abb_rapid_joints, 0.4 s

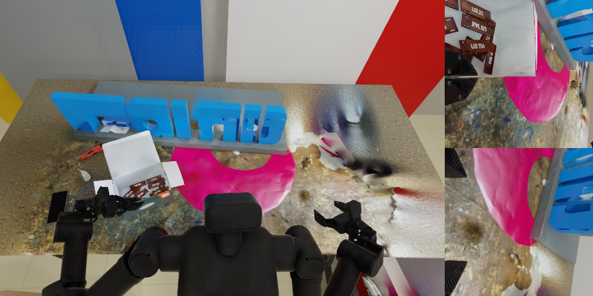R joints 34 -8 -59 -137 -5 40 74, 266 -444 160, 75 31 -59, 38 -93 -1, 103. L joints 41 46 41 -104 27 0 -80, 281 385 132, 33 -78 -54, -92 -40 2, 2. Camera -156 29 1258, 55 -2 -83, 0 -100 2
T_ROB_R: MoveAbsJ [34.4,-8.2,-58.8,-137.3,-5.0,40.0,73.9], vmax, fine, tool0;
T_ROB_R: g_MoveTo 103.0;
T_ROB_L: MoveAbsJ [41.4,46.0,40.9,-104.3,26.9,0.0,-80.3], vmax, fine, tool0;
T_ROB_L: g_MoveTo 2.3;

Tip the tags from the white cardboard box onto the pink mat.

T_ROB_L: MoveAbsJ [45.4,44.1,45.2,-117.1,28.3,8.0,-76.6], vmax, fine, tool0;
T_ROB_L: g_MoveTo 0.0;
